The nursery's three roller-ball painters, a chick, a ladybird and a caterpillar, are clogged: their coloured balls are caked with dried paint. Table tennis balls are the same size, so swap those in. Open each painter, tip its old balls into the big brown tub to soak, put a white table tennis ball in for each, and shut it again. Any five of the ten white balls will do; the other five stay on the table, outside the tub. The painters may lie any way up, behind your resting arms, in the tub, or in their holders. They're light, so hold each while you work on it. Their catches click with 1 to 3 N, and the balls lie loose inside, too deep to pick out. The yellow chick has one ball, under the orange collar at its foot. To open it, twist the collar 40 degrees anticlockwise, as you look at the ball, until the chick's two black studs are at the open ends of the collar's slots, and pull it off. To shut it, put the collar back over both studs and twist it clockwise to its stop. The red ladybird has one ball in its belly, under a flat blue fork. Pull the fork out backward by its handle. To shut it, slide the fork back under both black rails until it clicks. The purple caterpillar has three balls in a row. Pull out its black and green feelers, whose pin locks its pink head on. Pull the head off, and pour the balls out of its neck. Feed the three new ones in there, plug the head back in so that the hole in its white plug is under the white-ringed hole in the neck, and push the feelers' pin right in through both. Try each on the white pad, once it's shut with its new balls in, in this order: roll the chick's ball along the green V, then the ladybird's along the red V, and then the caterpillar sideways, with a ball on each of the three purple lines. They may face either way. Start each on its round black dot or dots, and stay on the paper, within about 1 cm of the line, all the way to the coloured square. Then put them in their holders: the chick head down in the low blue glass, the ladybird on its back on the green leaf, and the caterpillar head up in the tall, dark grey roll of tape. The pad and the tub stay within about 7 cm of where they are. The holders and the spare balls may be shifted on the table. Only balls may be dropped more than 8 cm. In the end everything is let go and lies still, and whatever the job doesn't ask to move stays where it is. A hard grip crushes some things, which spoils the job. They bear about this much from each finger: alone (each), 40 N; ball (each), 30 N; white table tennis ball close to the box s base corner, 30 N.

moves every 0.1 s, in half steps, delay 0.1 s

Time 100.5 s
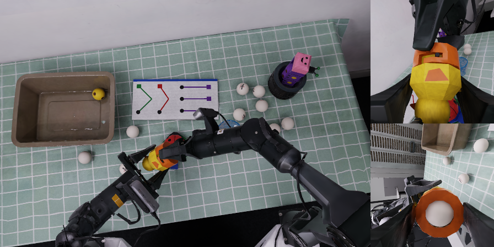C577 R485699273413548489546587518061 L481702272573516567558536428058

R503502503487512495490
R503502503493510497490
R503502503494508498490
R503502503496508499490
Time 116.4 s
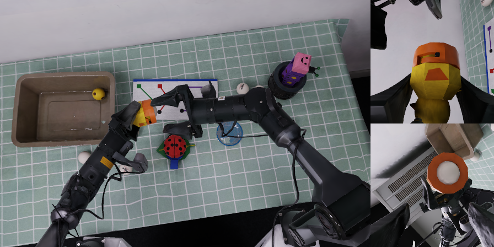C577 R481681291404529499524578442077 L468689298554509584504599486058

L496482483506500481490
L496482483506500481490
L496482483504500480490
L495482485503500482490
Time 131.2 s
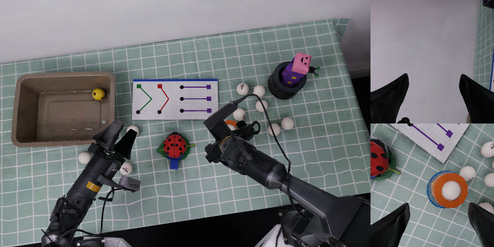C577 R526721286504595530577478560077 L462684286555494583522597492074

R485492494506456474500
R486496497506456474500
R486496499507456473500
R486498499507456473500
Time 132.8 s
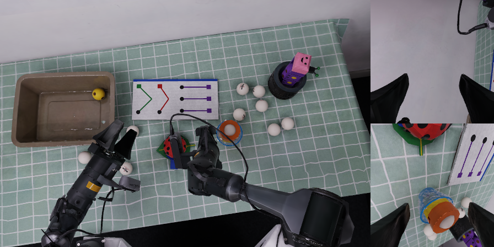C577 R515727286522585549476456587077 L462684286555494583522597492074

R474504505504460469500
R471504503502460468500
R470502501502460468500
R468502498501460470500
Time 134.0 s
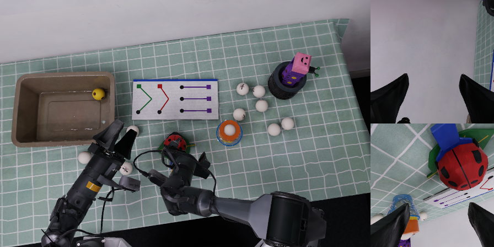C577 R497732281517577562412483545077 L462684286555494583522597492074

R457480472498456478500
R458480470500456478500
R460486471500456478500
R459492473499456480500
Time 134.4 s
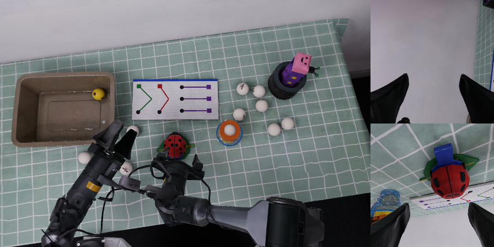C577 R490730276510576564403495522077 L462684286555494583522597492074

R471504493501468486500
R480510507500482494500
R488512515501490498500
R493512517
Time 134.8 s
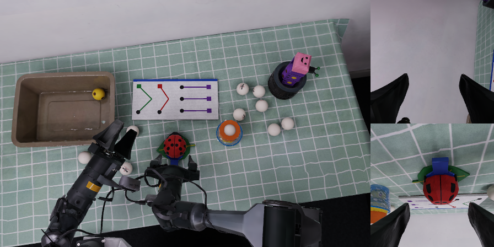C577 R487732275506577564400500509077 L462684286555494583522597492074

R498510516
R500512515
R501512513
R503512514
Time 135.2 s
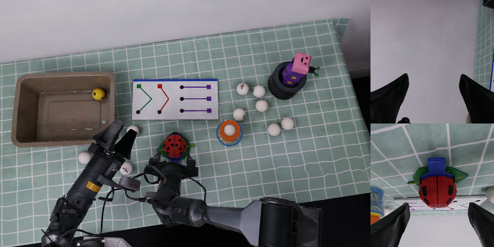C577 R486735277505577564400500507077 L462684286555494583522597492074

R502508512
R503504508
R502500505
hold
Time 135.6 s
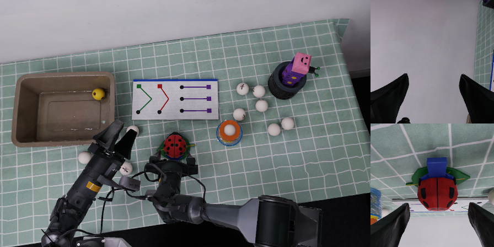C577 R486736278505577564400500507077 L462684286555494583522597492074

R503498503
hold
hold
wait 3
R504514510501500498513
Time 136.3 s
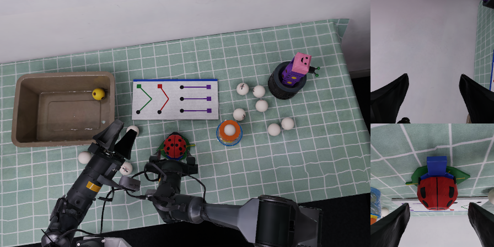C577 R486736278504576564400501506077 L462684286555494583522597492074

R504528521501500498513
R504536527501500498506
R499536525
R496528520
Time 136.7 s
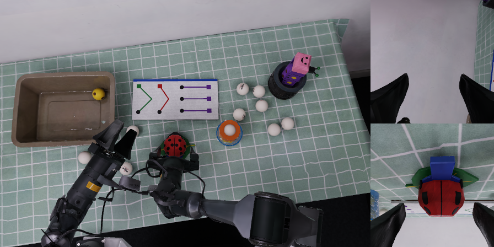C577 R488741282507576565400503507089 L462684286555494583522597492074

R495518513
R496514511
R496512509
R496514509
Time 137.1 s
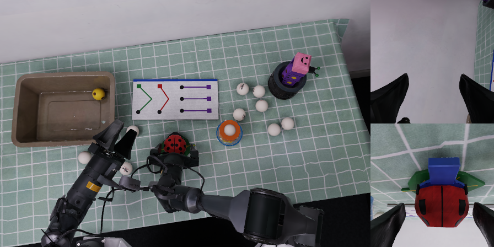C577 R488743285506576565400503507089 L462684286555494583522597492074

R496514509
R496514509
R496514509
R495510507
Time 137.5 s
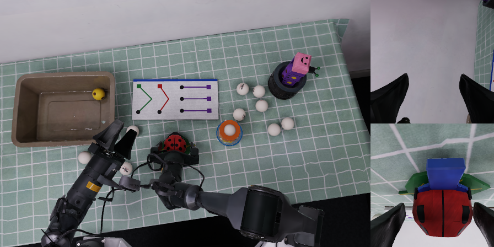C577 R488746287506576565400503507089 L462684286555494583522597492074

R495506502
R496502500
R494500498
R494500498
R496500499
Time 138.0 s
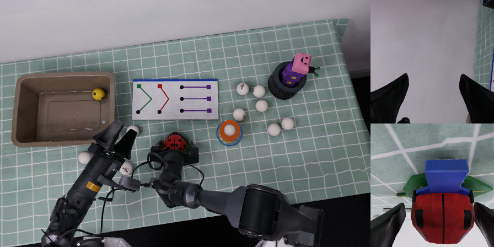C577 R488746287506576565400503507089 L462684286555494583522597492074

hold
hold
hold
hold
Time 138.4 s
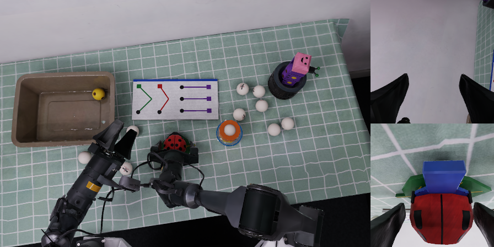C577 R487746287506576565400502506089 L462684286555494583522597492074

R500498500500500500490 L485494516500490500490
R502500501501500498490 L472488532500482500490
R502500501501500498481 L452482550498470499481
R502500501501500498481 L440480560494462498481
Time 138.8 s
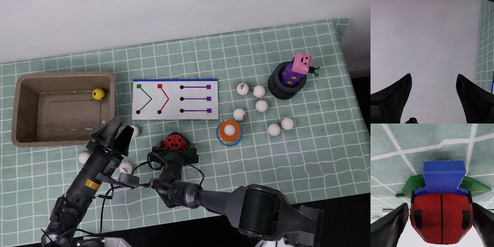C577 R487746287506576565400502506073 L458682290548494587522597494057

R502500501501500498481 L448488550494468498487
R502500501501500498481 L444490549489466496500
R502500501500500500490 L439492551486464492500
R502498501500500500490 L452498539488472493500
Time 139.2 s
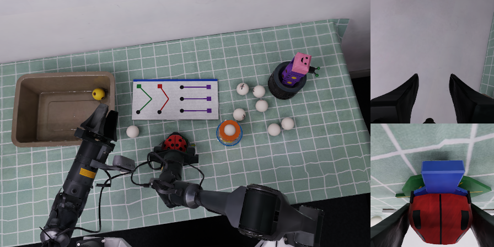C577 R487746287506576565400502506070 L449679299530497595525597495044

R502500501500500500490 L452502535483472489500
L449506536478470485500
R502476501 L450512538472470478500
R501452498 L454516534467470474500
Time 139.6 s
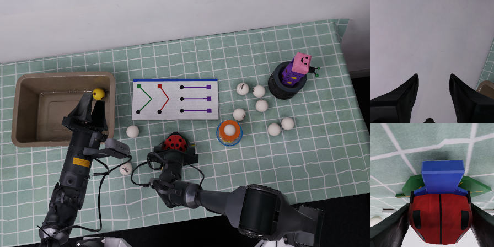C577 R487746287506576565400502506070 L441678305514505599534594491044

R503430499498500506490 L468522526465476469500
R500418500497502514490 L479528520464480466500
R498428499492504527490 L491532512465486464500
R501446498488504536490 L501532509465490464500
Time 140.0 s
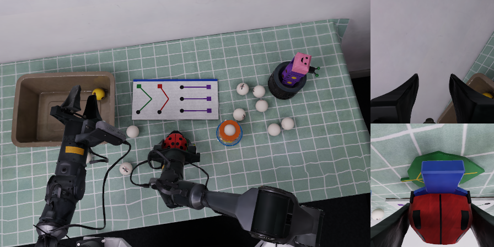C577 R488736287502577564400498506070 L436680308503521598552583481044

R500468496484504541490 L507530505466492461500
R495480491482504545490 L510528502467492459500
R490486487480504546490 L514528497468494457500
R486488486480504546490 L519526495468494457500
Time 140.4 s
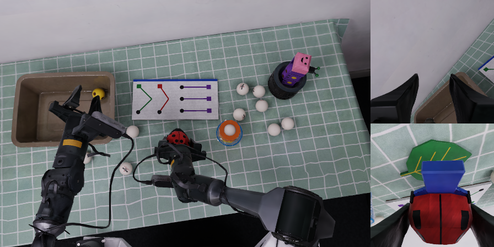C577 R489732287488581557403479509070 L438682308505536593569566470044

R484490487478506545490 L520524493470494456500
R483490489478506545490 L518522492470494456500
R480490490477508547490 L517522490470492456500
R478490491477508547490 L518520488470492456500
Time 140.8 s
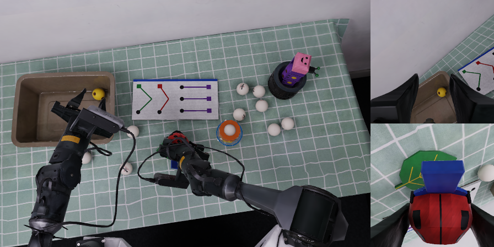C577 R489733285472583548410460515070 L441684306512548587583542465044

R473488493477508547490 L514520486470490456500
R469484496477510547490 L512520485470488456500
R461478500479510548490 L508520486469486458500
R456474502478510549490 L504520484469484458500
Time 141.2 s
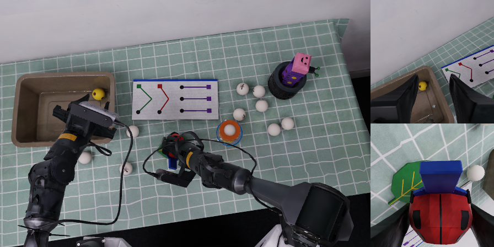C577 R486733285457581540420445525070 L442686304519557580593516466044

R448470505480510550490 L498522482469482460500
R445468508480510550490 L497522481469482460500
R441468513483512549490 L492524482470480462500
R439468517483512549490 L490524481470478462500
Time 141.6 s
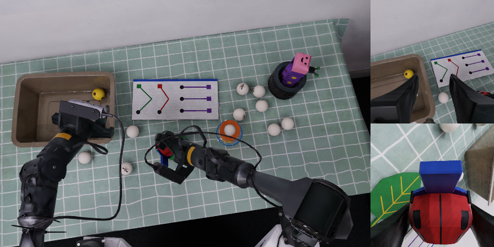C577 R479731286441572536437431535070 L441688301524565573597491477044

R437462524485512548490 L488522482470476462500
R431452533488512551490 L488520480471476465500
R427442538490512552490 L488520480472474463500
R427436542491514555490 L488520480472474463500
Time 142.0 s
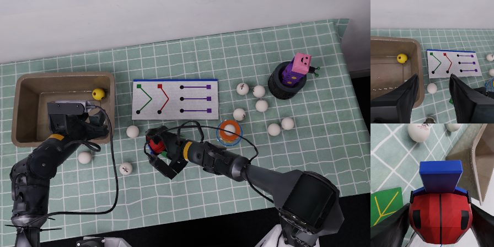C577 R471729290429561534454423544070 L439691297526570566595470494044

R430434547493514555490 L490516481472474461500
R432432551496516554490 L493514480474476462500
R434430551496516554490 L497512481477476461500
R436428552498516555490 L498508482478476459500
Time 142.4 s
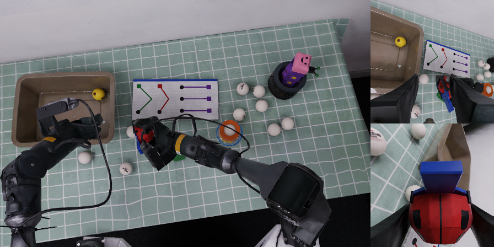C577 R461724296419545538477416550070 L436692294531573561587452513044

R442428554500516554490 L501508486478478457500
R446428556502518555490 L504508484479478455500
R452430556503518553490 L507506488482480454500
R456430556505520553490 L510504491484480453500
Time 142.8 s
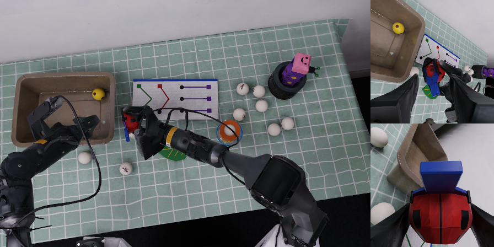C577 R453719305414526545501415552070 L436691292539570560570436530044

R462430552507520552490 L513502501489480452500
R468434548508520550490 L516502509491482453500
R479442532506514539490 L512504509494488467500
R488448525507512531490 L515514512495494481500
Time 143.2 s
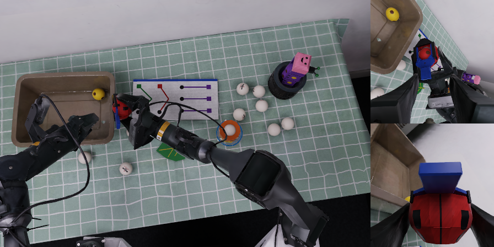C577 R448715312416508554524416549070 L437690293547563562550423540044

R490452520507510526490 L517522516496498490500
R491454518507510524490 L519526518497500492500
R492458514506508522490 L519524518
R495458513506508522490 L515522517
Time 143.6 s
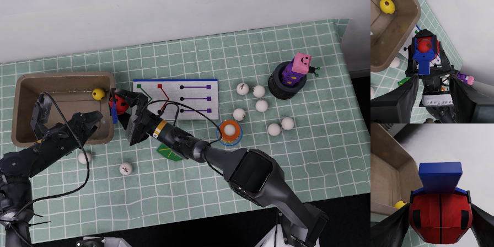C577 R447713314418501557532418547070 L440692295550561561546422542044

R496458511505506519490 L511520515
R496458511505506519490 L511520515
R496458511505506519490 L512520513
R496460509505506519490 L510518513499500497500
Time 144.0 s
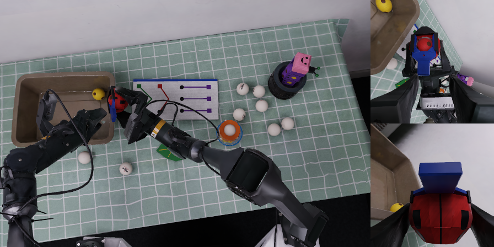C577 R446713316419498559536419546070 L442694297550561562546421542044

R498460506506504517490 L506516507
R499462504505504515490 L502512505
R499462504506504513490 L503512503
R499462504506502513490 L503512503
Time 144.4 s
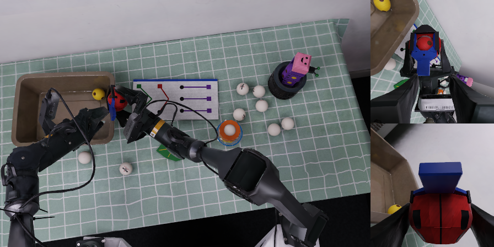C577 R446712316420496560538420546070 L442695297550561562545421542044

R499462504506502511490 L501510503
R499468502504502510490 L502510501
R501480503501502507490 L502508501
R502488501 L502506501
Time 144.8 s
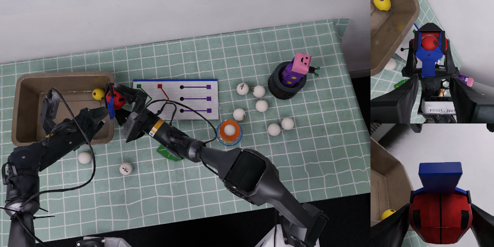C577 R446709317421491561542421544070 L442696298550561561545421542044

R500492500
R500494500
R500494500
R500496500
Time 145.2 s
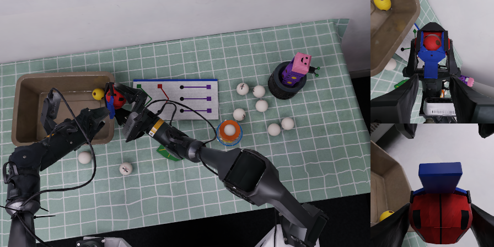C577 R446708317421491561543421544070 L442696298550561561545421542044

R500496500
hold
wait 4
L503508508
L506516513
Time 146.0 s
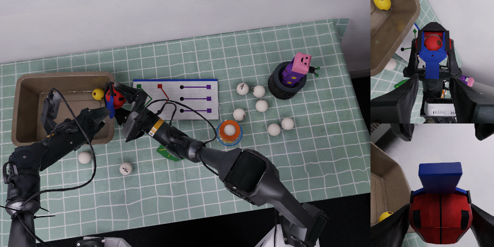C577 R446708317421490561543421544070 L443696298550561561545421542044

L507520516502500501500
L504514510
L505510509
L507508509
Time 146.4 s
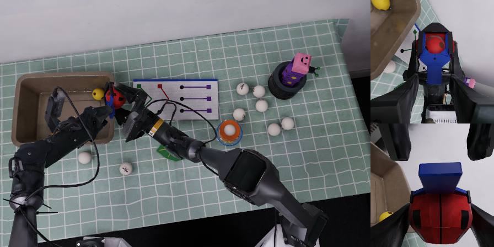C577 R446708317421490561543421544070 L444699300550561562545421541044

L508510512
L508510512
L508510512
L505506509
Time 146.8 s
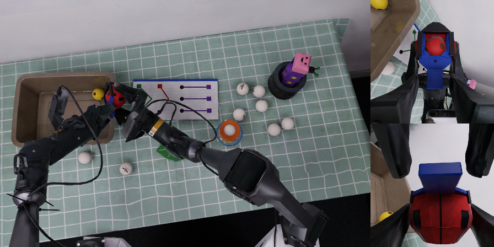C577 R446708317421490561543421544070 L445701302550561561545421541044

L502502505
hold
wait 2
L500500500500500500490
L500500500500500500490
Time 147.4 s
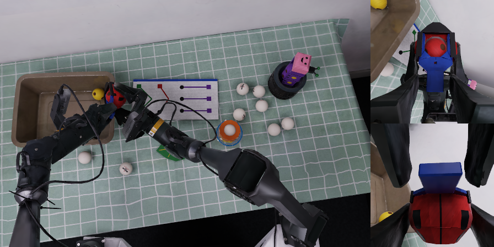C577 R446708317421490561543421544070 L446702302550561561545421542039

L500500500500500500481
L500500500500500500481
L500500500500500500482
L500500500500500500484
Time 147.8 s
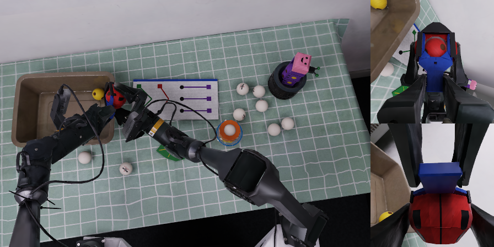C577 R446708317421490561543421544070 L446702302550561562545421542023

L500500500500500500490
L500500500500500500490
L504496491500500500490
L505494483
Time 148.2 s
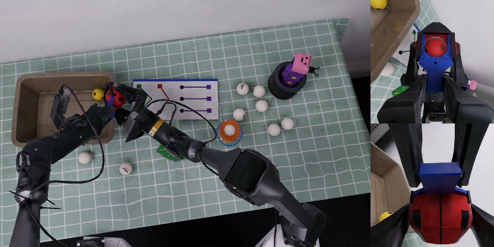C577 R446708317421491561543421544070 L446702302550561562545421542023

L509488467
L513482451
L517480446
R505504509 L521480446
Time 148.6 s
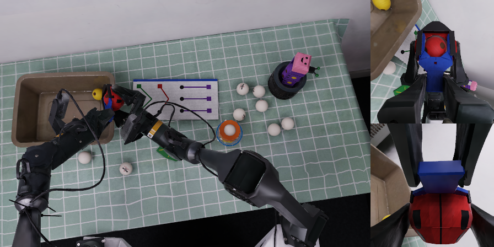C577 R444706314420489558543421544070 L445700298546561564545421542023

R509512514 L526484446497506497490
R509512514 L523490459497506497490
R503508503 L507484460
R499506497 L497478454
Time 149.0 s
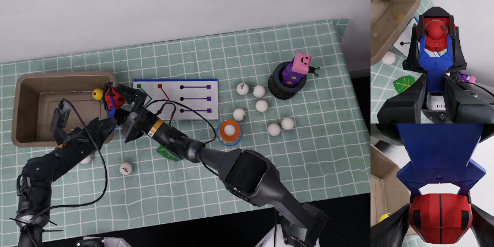C577 R446707316421490561543421544070 L448698292549560563545421541023

R497504497 L496482462
R498504495 L497490475
R496502494 L499496487
R496500494 L500498489
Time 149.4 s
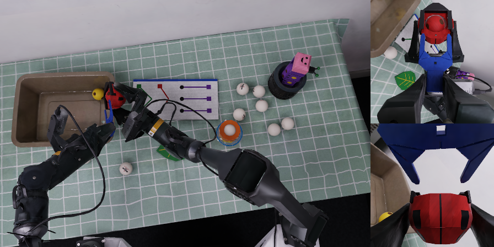C577 R446708317421491561543421544070 L447695289549560563545421541023

R498500495 L500498489
R498500495 L500496489
R498500495 L501498492
R499498497 L501500496
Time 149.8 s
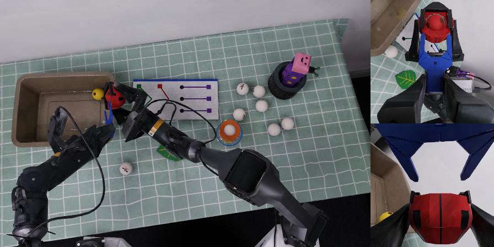C577 R446708317421491561543421544070 L447695288549561562545421541023

hold
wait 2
R493502506500498494490 L483504504503496508490
R485504511501496487490 L464510509507494514490
R473504515502492479490 L443516514511490522490
